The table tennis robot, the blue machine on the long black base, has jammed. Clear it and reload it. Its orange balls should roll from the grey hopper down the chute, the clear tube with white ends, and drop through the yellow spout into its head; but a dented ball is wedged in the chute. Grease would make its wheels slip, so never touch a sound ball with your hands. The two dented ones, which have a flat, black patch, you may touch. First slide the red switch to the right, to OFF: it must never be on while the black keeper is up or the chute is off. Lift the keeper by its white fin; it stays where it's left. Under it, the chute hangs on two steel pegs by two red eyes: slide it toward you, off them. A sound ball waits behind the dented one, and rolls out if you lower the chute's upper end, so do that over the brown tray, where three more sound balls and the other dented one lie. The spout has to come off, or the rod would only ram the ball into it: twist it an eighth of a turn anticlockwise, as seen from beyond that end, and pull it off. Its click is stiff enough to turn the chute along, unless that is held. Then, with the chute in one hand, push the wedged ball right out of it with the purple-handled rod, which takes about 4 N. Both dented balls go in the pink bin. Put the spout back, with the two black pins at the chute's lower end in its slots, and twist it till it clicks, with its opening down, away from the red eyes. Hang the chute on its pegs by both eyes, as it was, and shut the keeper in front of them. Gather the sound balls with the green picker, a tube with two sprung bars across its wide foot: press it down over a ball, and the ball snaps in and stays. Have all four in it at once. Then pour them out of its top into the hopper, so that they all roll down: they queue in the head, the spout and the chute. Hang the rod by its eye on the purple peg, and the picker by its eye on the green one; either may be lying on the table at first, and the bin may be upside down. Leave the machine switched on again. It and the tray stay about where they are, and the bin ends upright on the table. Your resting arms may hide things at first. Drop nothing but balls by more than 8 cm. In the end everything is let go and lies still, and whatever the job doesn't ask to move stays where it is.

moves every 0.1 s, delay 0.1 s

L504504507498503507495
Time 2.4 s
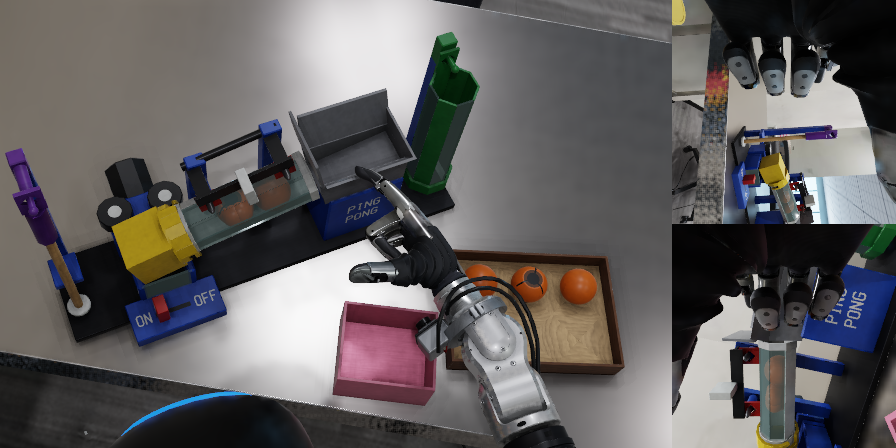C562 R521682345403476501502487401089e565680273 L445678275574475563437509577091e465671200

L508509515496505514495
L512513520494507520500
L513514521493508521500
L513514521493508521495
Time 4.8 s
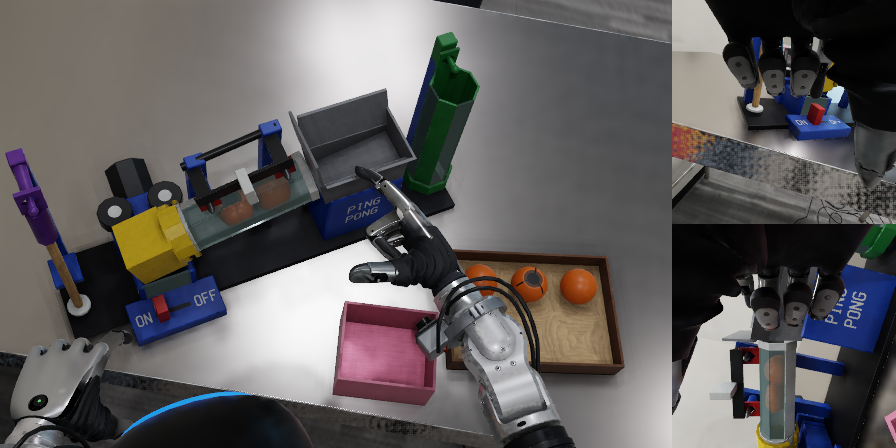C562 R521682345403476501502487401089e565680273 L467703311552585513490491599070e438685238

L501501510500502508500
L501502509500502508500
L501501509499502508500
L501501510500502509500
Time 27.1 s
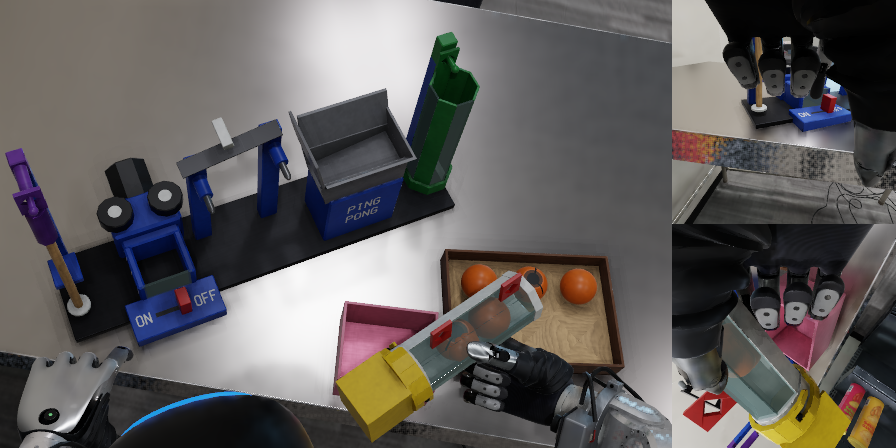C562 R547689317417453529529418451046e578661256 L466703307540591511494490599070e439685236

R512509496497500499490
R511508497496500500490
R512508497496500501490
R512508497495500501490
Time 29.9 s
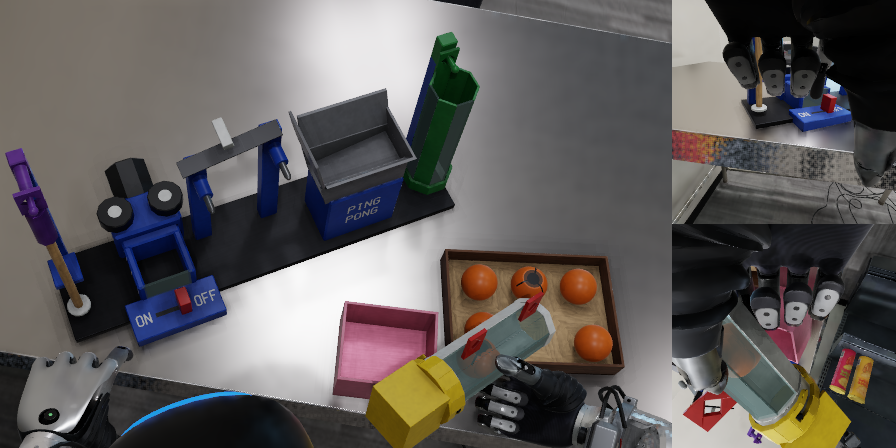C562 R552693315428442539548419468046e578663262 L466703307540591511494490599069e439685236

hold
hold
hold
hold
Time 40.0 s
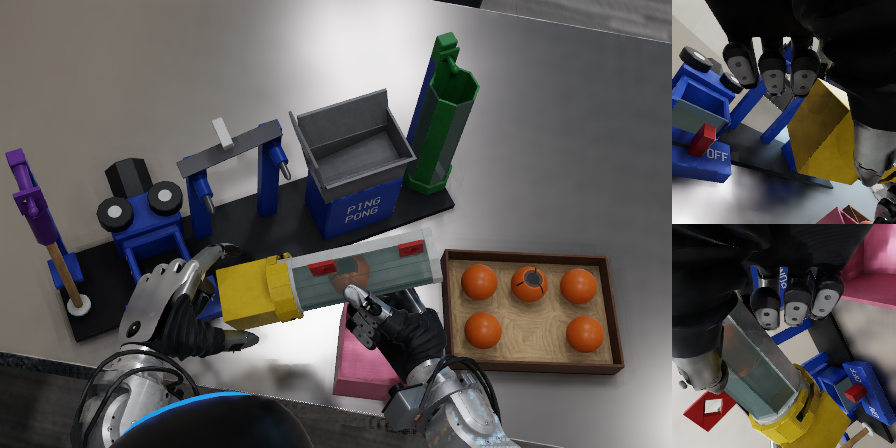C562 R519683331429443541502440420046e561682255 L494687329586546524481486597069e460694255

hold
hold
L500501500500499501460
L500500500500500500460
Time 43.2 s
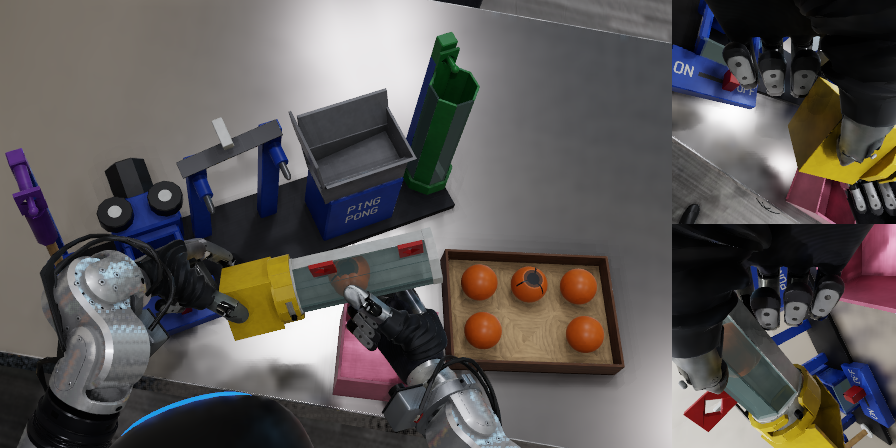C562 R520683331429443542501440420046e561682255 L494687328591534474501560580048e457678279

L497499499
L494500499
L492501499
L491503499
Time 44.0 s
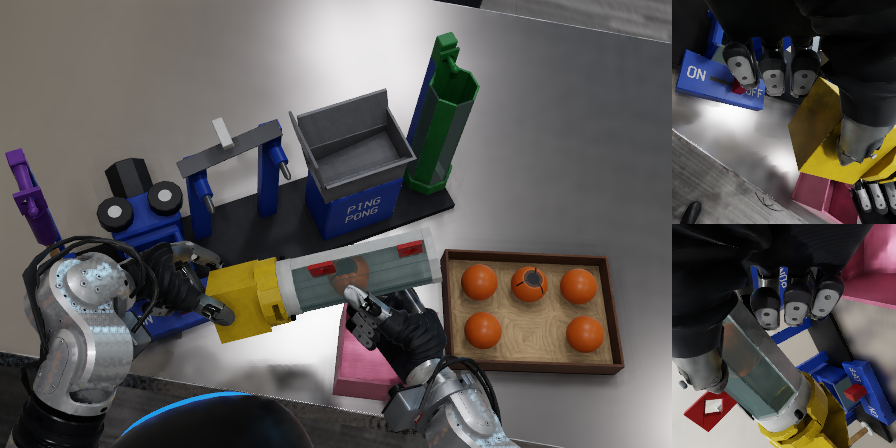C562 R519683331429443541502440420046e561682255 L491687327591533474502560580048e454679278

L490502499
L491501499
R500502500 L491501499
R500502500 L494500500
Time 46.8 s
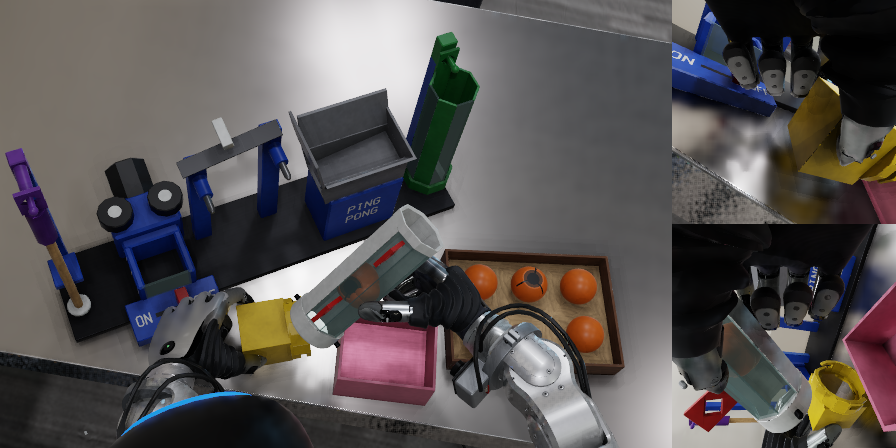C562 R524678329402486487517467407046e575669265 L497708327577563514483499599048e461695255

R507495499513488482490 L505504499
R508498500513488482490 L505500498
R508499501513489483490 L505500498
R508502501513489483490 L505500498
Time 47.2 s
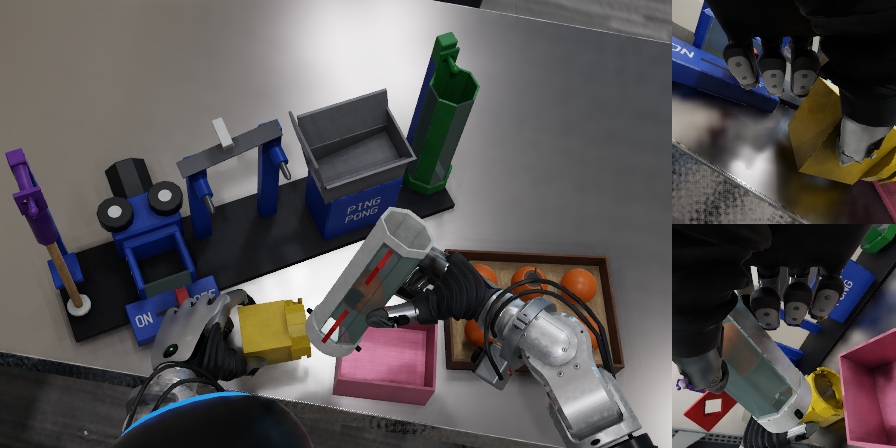C562 R525677327405508470527475407046e577664269 L498710327576563515483498598048e461695254

R508503500513488482490 L504500498
R509505501513488482490 L504500498
R509506501513488482490 L505500498
R508506501513489482490 L504500498
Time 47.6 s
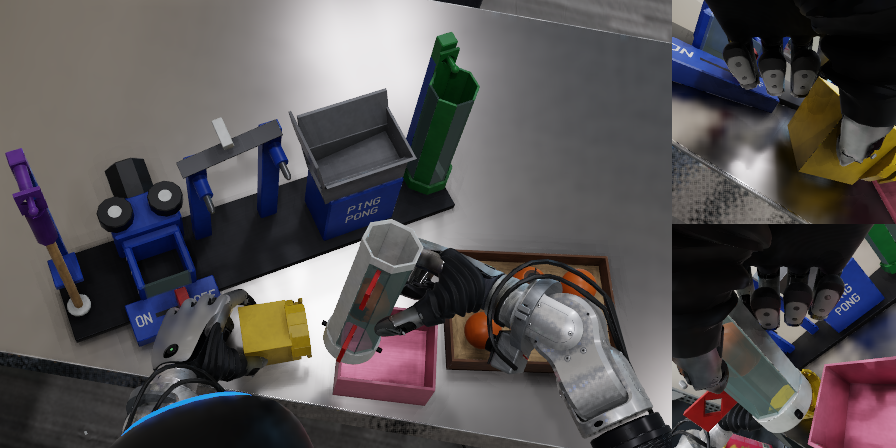C562 R526678327415531458538481410046e578661272 L498709327576563515483498598048e461695254

R508507500513489483490 L504500498
R506505501509493488490 L504500498
R506504502508493489490 L504500498
R506505502509492487490 L504500498
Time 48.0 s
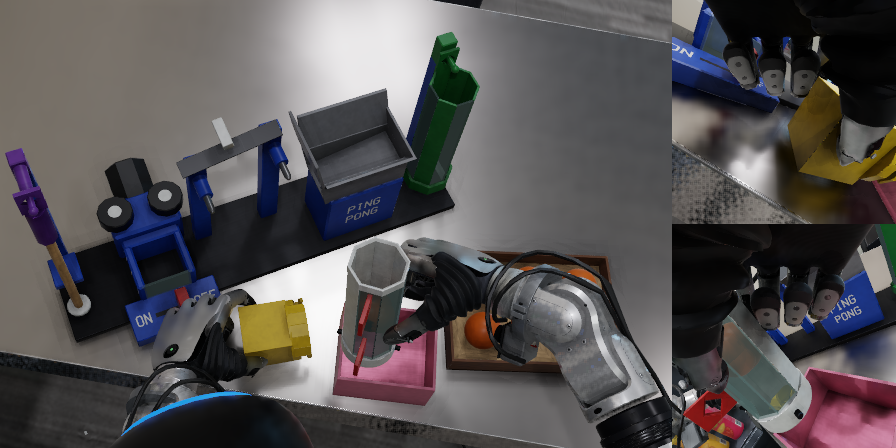C562 R527679326427549452547484413046e578659274 L498710327576563514483498599048e461695254

R507505502510492487490 L503500499
R507505502509493488490 L502499500
R505502503506496492490
R504500504504499495490
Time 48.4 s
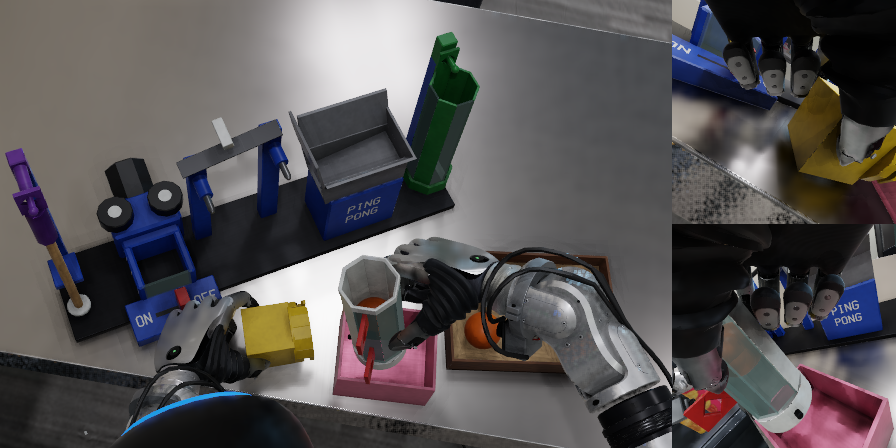C562 R528681325440562450554485417046e579658275 L498710327576563514483498599048e461695254

R504499504
R504499504
R504498505
R503498505
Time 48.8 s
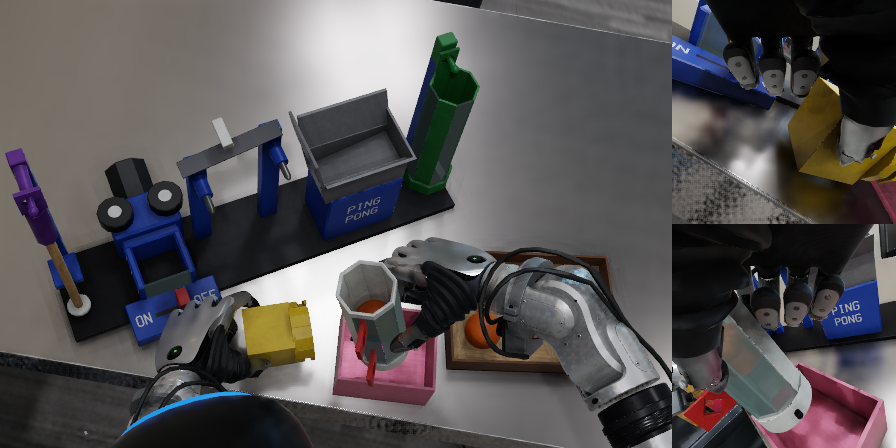C562 R528681325441563450554485417046e579657276 L499710327576563514483497599048e461695254

R503498505
R503498505
R504498505
R504498505
R503498505
R503498505
R503498504
R503498504
R502498504
R502499504
R503499504
R502499504
R502499503
R502498503
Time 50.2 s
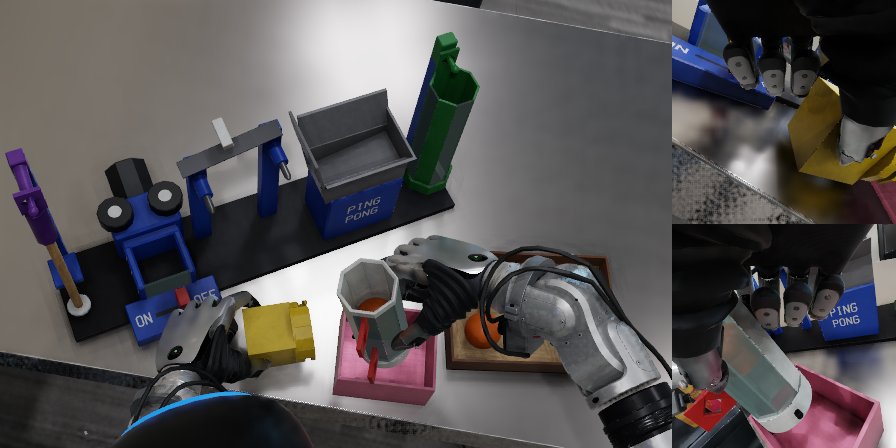C562 R528681325441564450554485417046e579657276 L499710327576563514484497599048e461695254

R502498503
R502499503
R502499503
R502498503
R503499504
R503499504 L500500500500500500524
R503499504 L500500500500500500524
R502498503 L500500500500500500519
R502498503 L500500500500500500505
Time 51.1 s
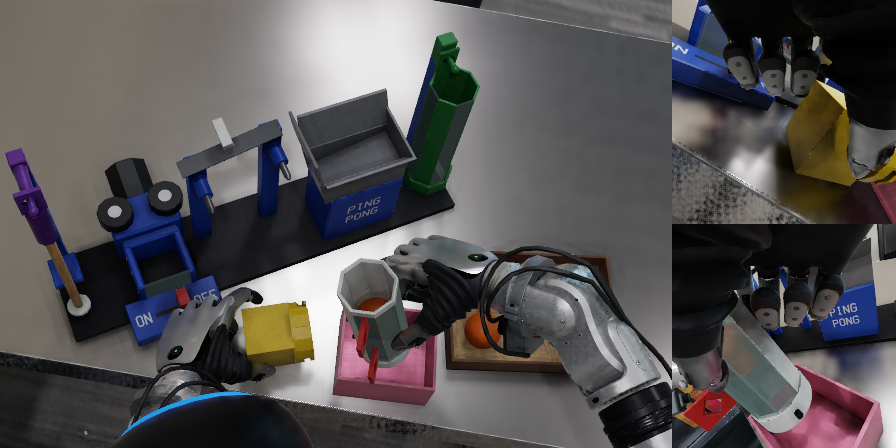C562 R529681325441564450554485417046e579657276 L499709327576563514484497599065e461695254

R502498503
R502499503
R502499503
R501499502 L490488497
R501499502 L480475493501499498500
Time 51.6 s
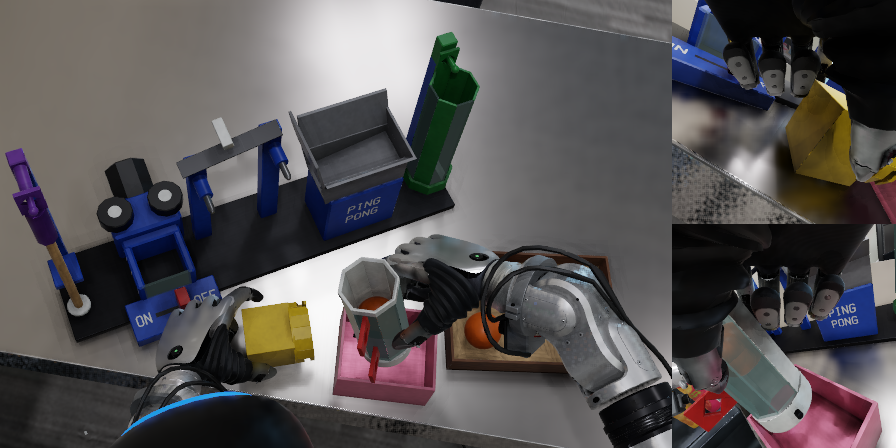C562 R529681326441564451553485417046e579657276 L498709326576563514484497599066e461695252

R501498502 L477469485504494493496
R501499502 L478471478507488488500
R501499502 L481475477508486485495
R501499502 L479476480510484486500
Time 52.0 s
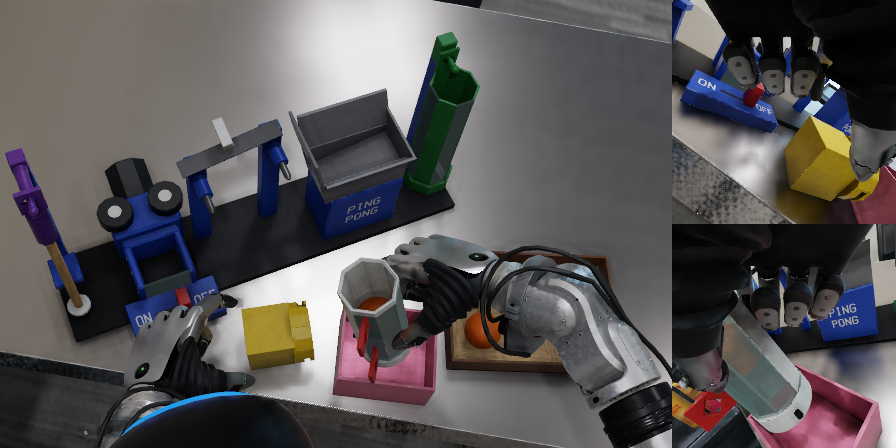C562 R529681325441564450554485417046e579657276 L491699320581552526473494596064e460696245

R502499503 L478476487510484486494
R502499503 L478476491510485486495
R502499502 L474476497509485486493
R501498502 L472478500508484485495
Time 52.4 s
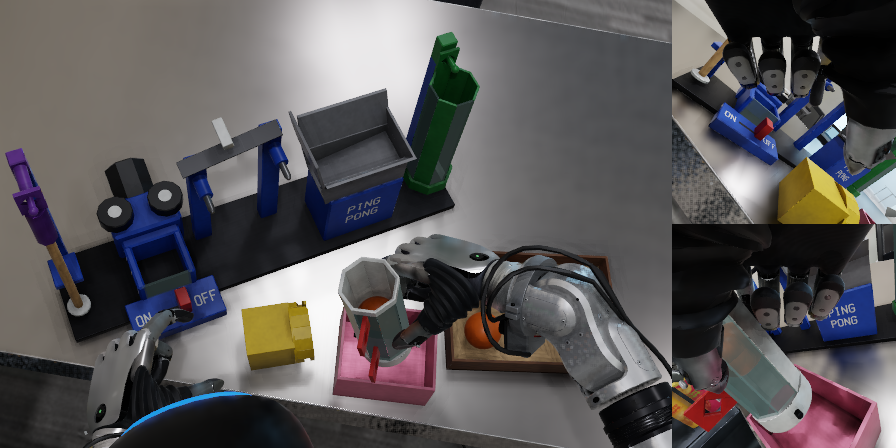C562 R529681326441564451553485417046e579657276 L483691317580535548453489587054e464696236

R501498502 L468478504507483485493
R501499502 L466478506506483486495
R500499501 L462478509505483487492
R501499501 L460478511504482487495
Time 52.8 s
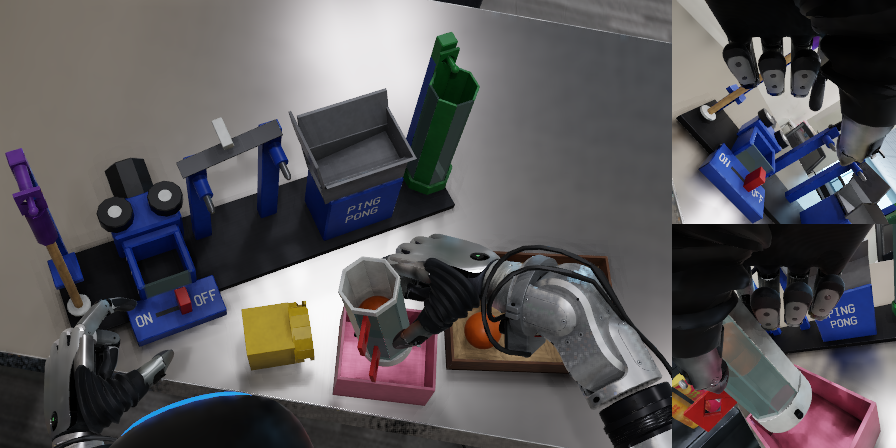C562 R529681326441564451553485417046e579657276 L471681320572517567433490574044e467696239

R501499501 L456477514503482488494
R501499502 L453477517501481488500
R501499502 L462485514499485491500e501496536
R501499502 L471495509497489493500e501496525
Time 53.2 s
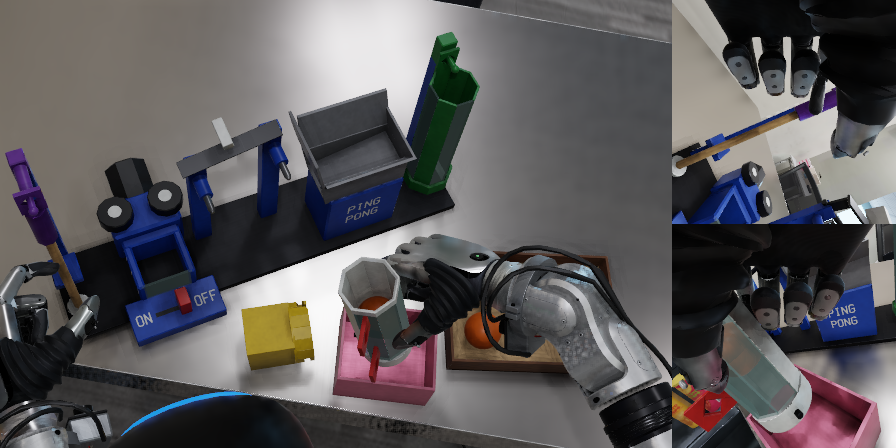C562 R529681326441564451553485417046e579657276 L456669326557502582418495557038e469696250

R501499502 L480501506496493496500
R501499502 L486500506497496498500
R500499501 L490500505497497499500
L493501504498498499500
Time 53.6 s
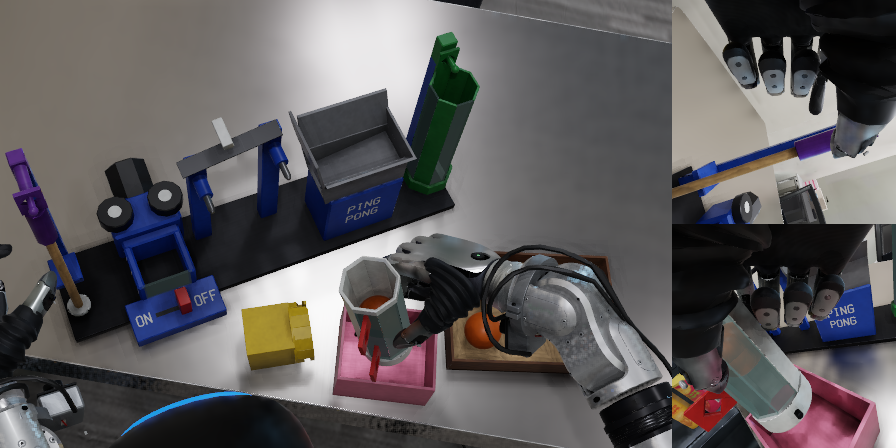C562 R529681326441564451553485417046e579657276 L449668328550501586414499550038e468695256

L494501504
L495501504498499499500
L495500505498499499500
L495500505498499499500
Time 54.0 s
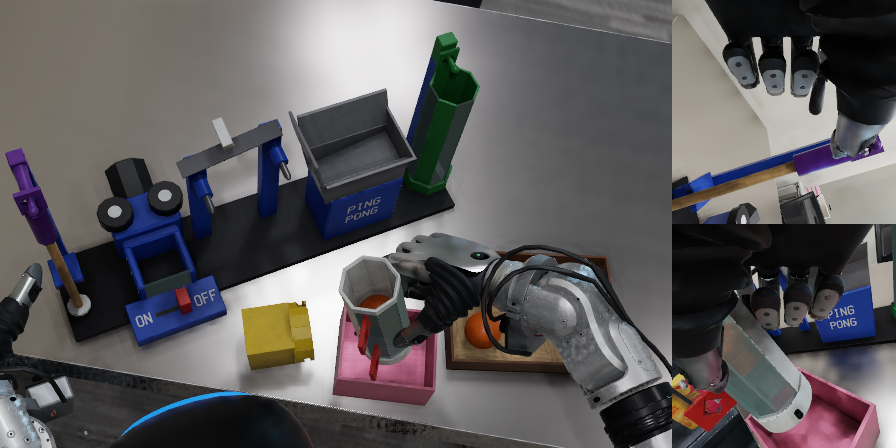C562 R529681326441564451553486416046e579657276 L447666329548500588412501548038e467694259

L497502503
L499503502
L501503502
L502503502
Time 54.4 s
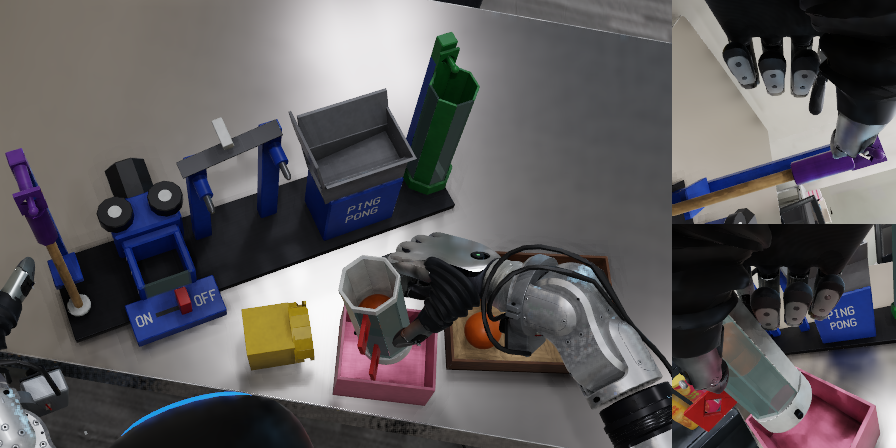C562 R529681326441564451553486416046e579657276 L445666330547500588412501547038e467694260

L502503502
L502503501
L502503501
L502502501
L502503501
L502503501
L502502502
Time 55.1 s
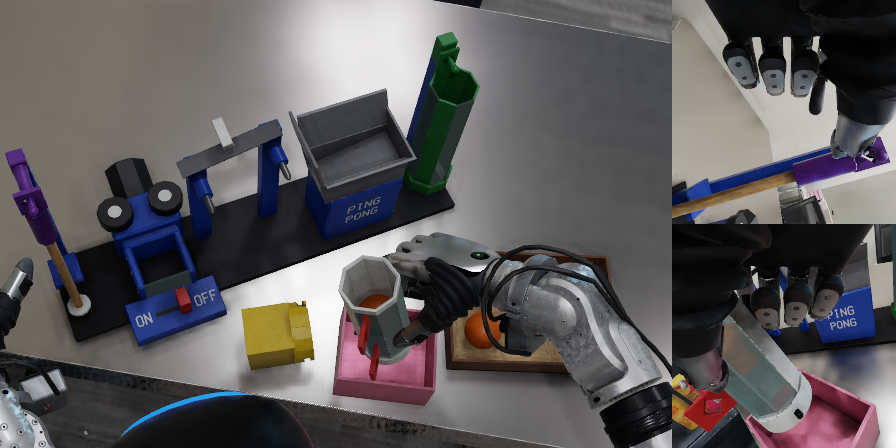C562 R529681326441564451553486416046e579657276 L445666330546501589411502546037e467694260

L502502502
L502502502
L502502501
L502502501
L502502501
L502502501
L502502501
L502502501
L502502501
L502502501
L502502501
L502502501
L501502501
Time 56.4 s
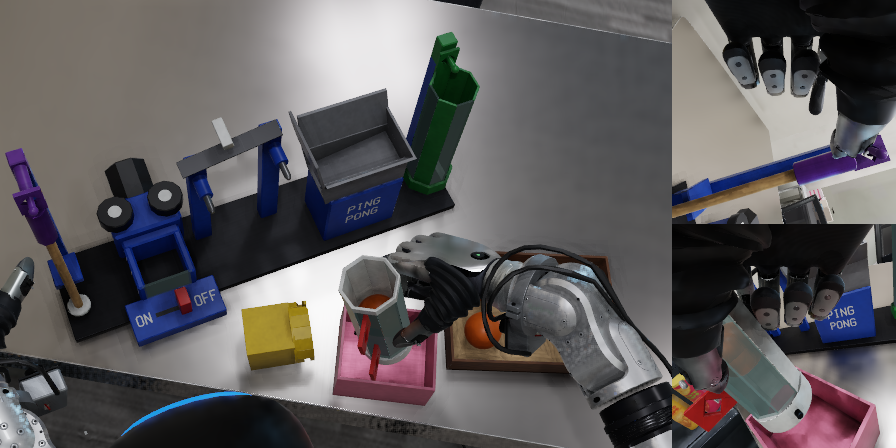C562 R529681326441564451553486416046e579657276 L446666330547502588412501547037e467694260

hold
hold
hold
hold
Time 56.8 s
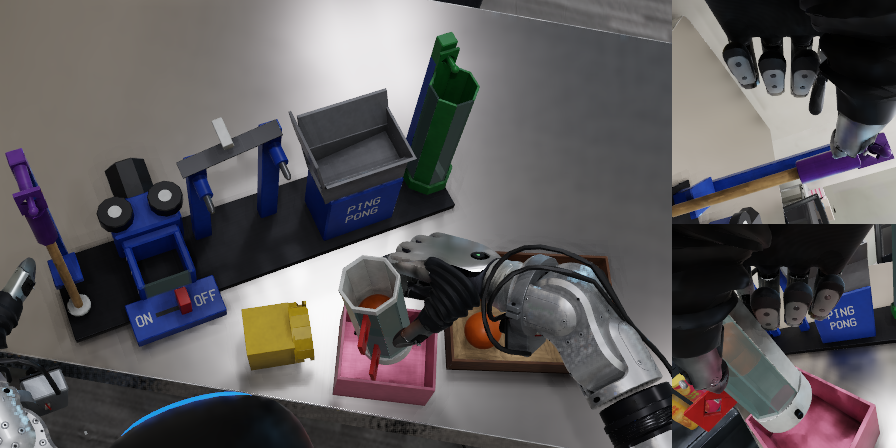C562 R529681326441564451553486416046e579657276 L446667330547502588412502547037e467694260

L506501507
L510503512
L511503513501499500500
Re500500500 L507500508e503499502
L506499508
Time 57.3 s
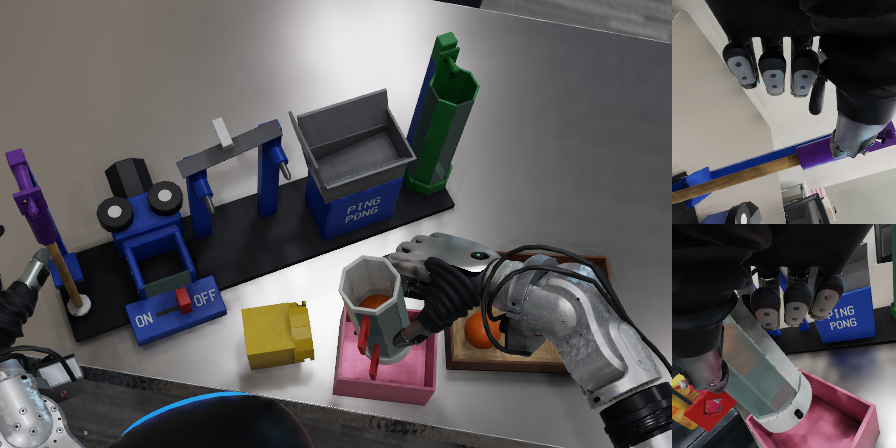C562 R529681326441564451553486416046e579657276 L448668333546502589411502546037e469693261

Re500500500 L505498506e497499503
L506500508
L506500508
L505500506
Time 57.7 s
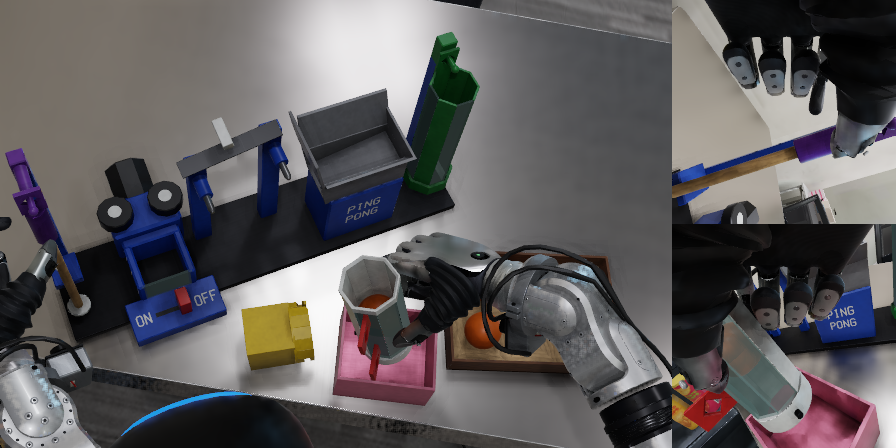C562 R529681326441564451553486416046e579657276 L449669336545503589411501545037e468693262

L505499506
Re500500500 L504498504e499499503
L505498506
L506498507
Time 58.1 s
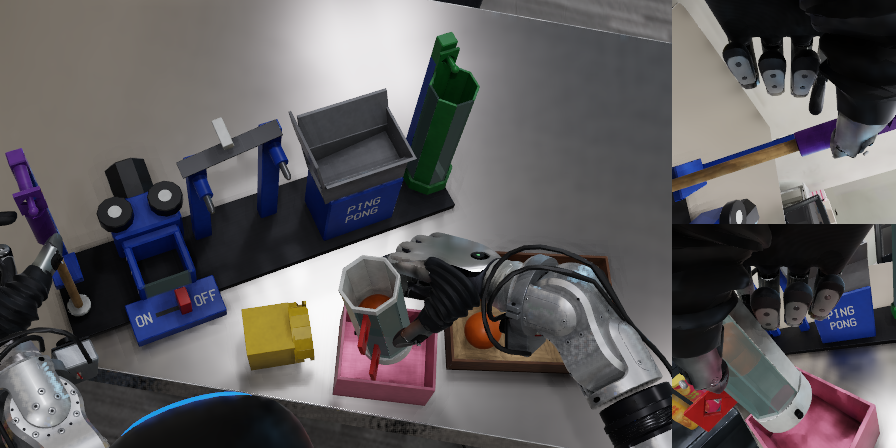C562 R529681326441564451553486416046e579657276 L450669337546502589411501546037e469693263

L506499508
L505499506
L504498503
L503497501
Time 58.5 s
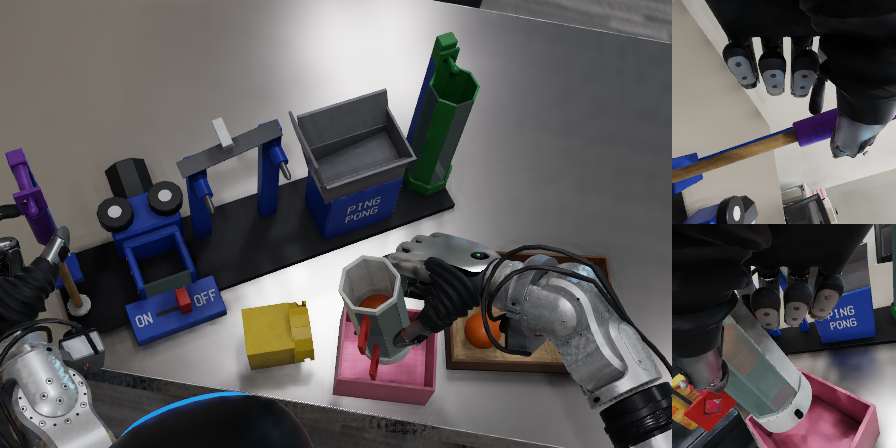C562 R529681326441564451553486416046e579657276 L451670339546503589411501546037e469692263

L502497501
L502497501
L502497501
L502497501
L502497501
L502498501
hold
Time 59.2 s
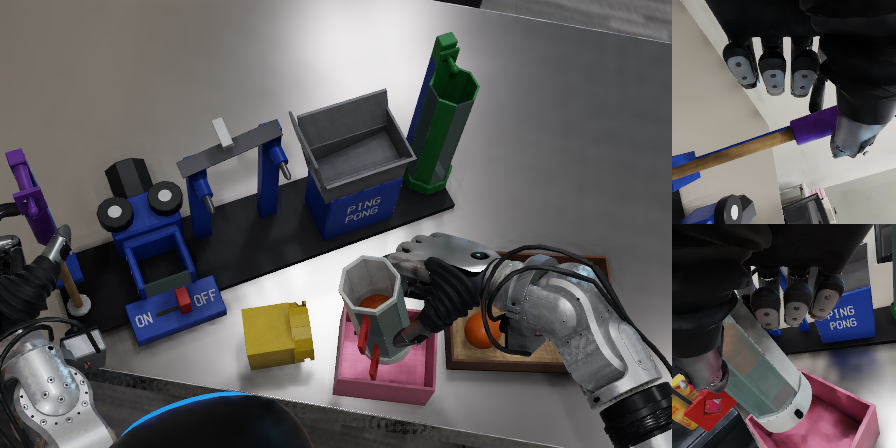C562 R529681326441564451553486416046e579657276 L451669339546502589411501546037e469692264

hold
hold
L501499500500500500464
L500499500500500500464
L500500500500500500486
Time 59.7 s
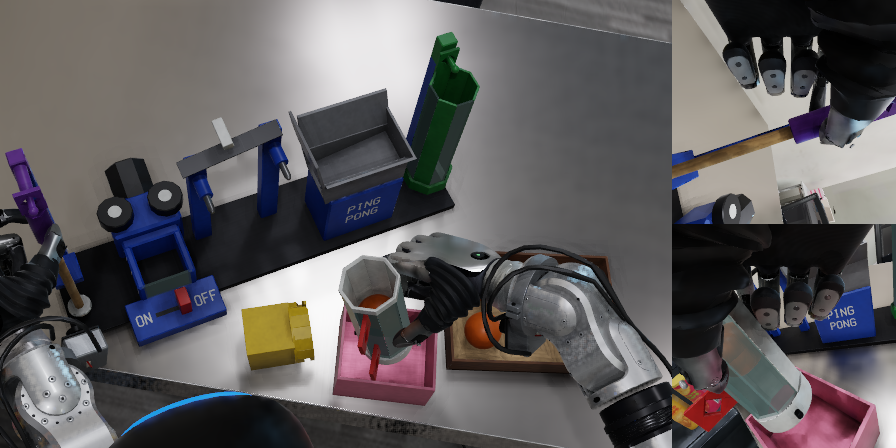C562 R529681326441564451553486416046e579657276 L452669339546502589411501546017e469692264

L500500500500500500486
L500500499500500500486
L500500499
L500500500
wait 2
L502498494
Re500500500 L502498494e497501497
L504496490
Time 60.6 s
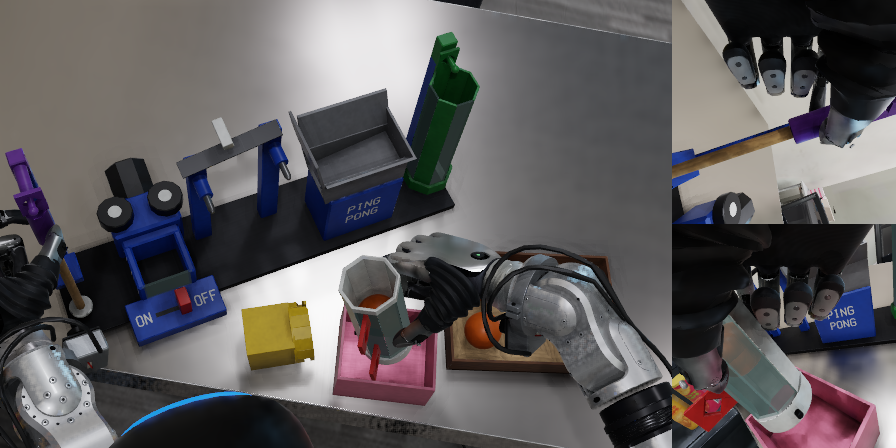C562 R529681326441564451553486416046e579657276 L452669338547501588412502547017e469692263

L507496484
L510495476
L514488478501507502490
L515483482502513503490
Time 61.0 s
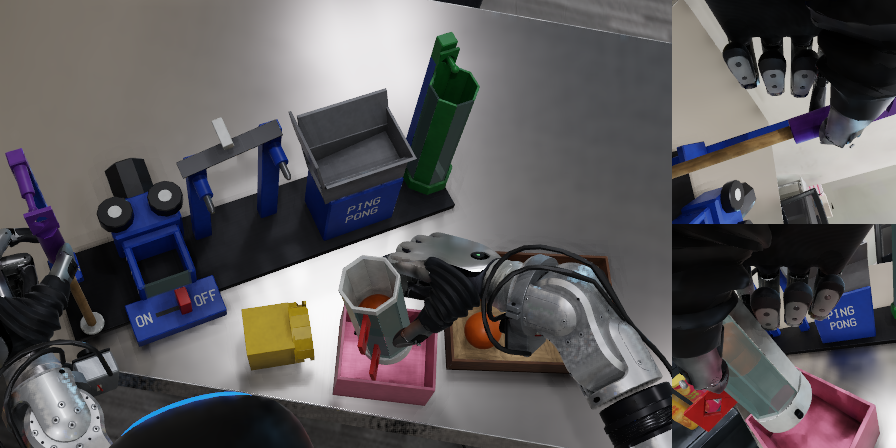C562 R529681326441564451553486416046e579657276 L456667332549501587413502549017e468693261

L515482489503518504490
L516482494503520503490
L516482497503522502490
L514482497503521502490
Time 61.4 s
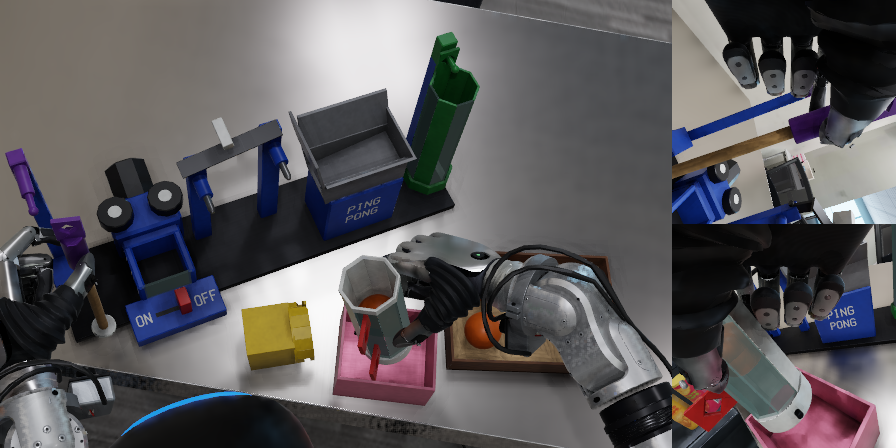C562 R529681326441564451553486416046e579657276 L463660330569501572428495569017e462692262

L514482496503521502490
L515482497503521502490
L516481497502522502490
L516482497501521502490
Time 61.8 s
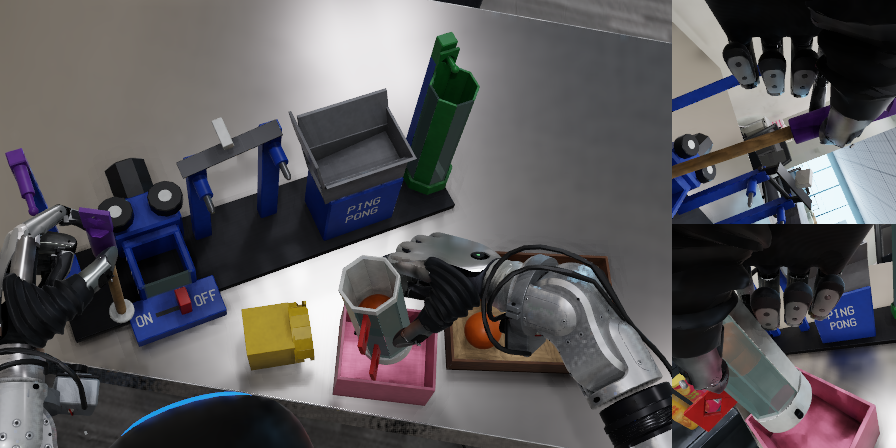C562 R529681326441564451553486416046e579657276 L470653328586501551449490586017e458689266

L515481497500521502490e494486518
L516481497500521501490e496485519
L516480498500521501490
L517481498499521501490
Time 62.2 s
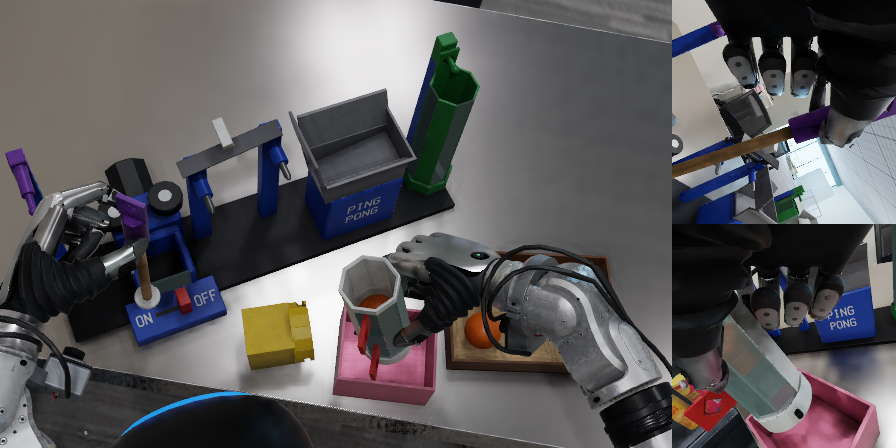C562 R529681326441564451553486416046e579657276 L478645327597503526475487596017e455684273

L519478498499522500490
L519477498498521499490
L521475498498522498490
L522475498497521497490
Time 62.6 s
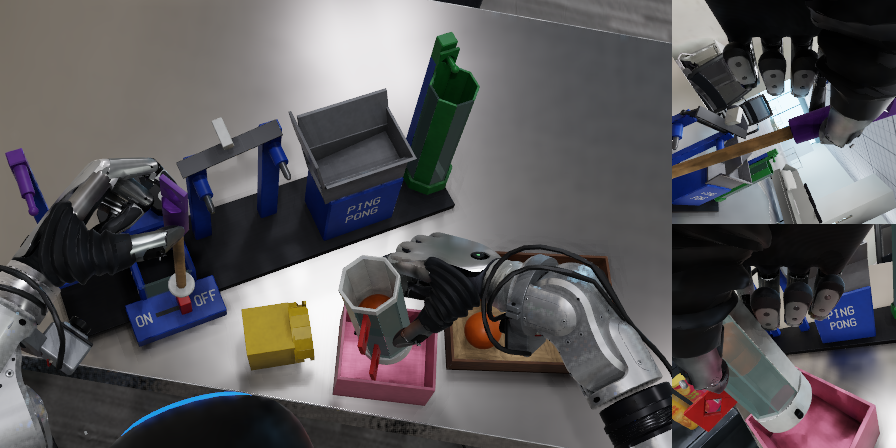C562 R529681326441564451553486416046e579657276 L486636325600504499502487599017e455676281

L524472498497521495490
L526470497496521494490
L528468498496521492490
L529467498496521490490
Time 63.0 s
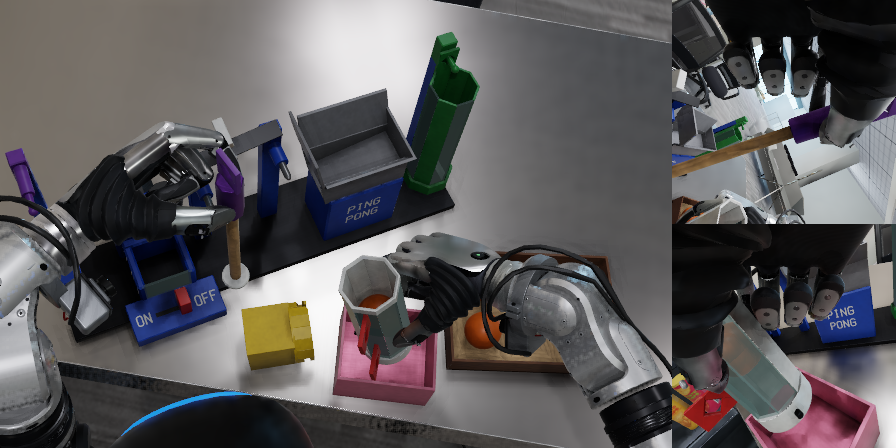C562 R529681326441564451553486416046e579657276 L497626324596499472527489596017e460666287

L530465498497519487490
L530464497498517486490
L521475499498511488490
L511488500499507492490
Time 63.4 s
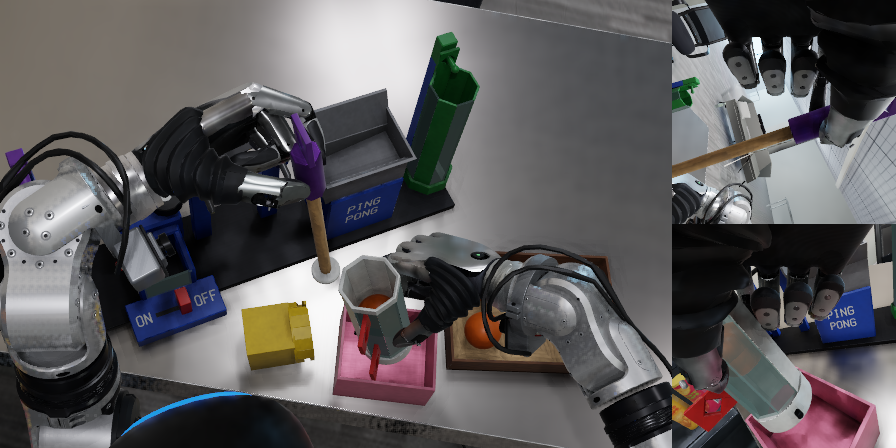C562 R529681326441564451553486416046e579657276 L509614322587486452546486588017e467659291

L505496502499503494490
L504496501500503495490
L505497500500503496490
L503497500500502496490
